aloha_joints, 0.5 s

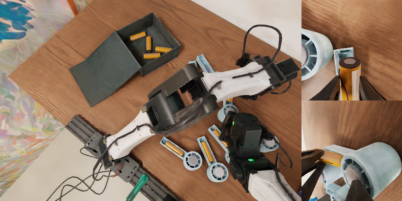R joints 43 100 47 12 16 104, 356 5 68, 71 26 -65, -61 -23 -76, 0. L joints -31 129 108 -56 -17 -49, 451 48 68, 33 14 -93, 36 -93 -2, 20. Camera 57 118 704, 26 21 -94, 61 -79 -1
[-0.545, 2.258, 1.888, -0.972, -0.294, -0.857, 0.21, 0.745, 1.745, 0.817, 0.205, 0.274, 1.822, 0.00]

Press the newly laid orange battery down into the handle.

[-0.540, 2.294, 1.824, -0.914, -0.270, -0.856, 0.08, 0.743, 1.782, 0.797, 0.190, 0.252, 1.817, 0.00]
